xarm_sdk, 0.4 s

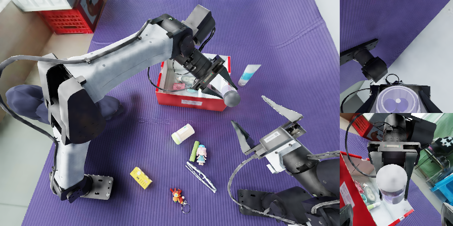R 209 -172 233, 77 63 0, 46 -57 68, 86. L 288 -134 204, -43 -80 -41, 47 -59 66, 37. Camera 56 -5 560, 40 7 -92, 9 -100 -4
right.set_servo_cartesian([209.1, -172.1, 233.4, 89.9, -47.0, 129.3])
right.set_gripper_position(745)
left.set_servo_cartesian([287.9, -134.3, 204.0, 122.0, 38.9, -6.7])
left.set_gripper_position(319)

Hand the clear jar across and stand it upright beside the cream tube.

right.set_servo_cartesian([249.4, -143.1, 243.5, 84.3, -46.7, 132.2])
right.set_gripper_position(748)
left.set_servo_cartesian([288.2, -135.0, 206.9, 121.6, 39.0, -6.8])
left.set_gripper_position(0)
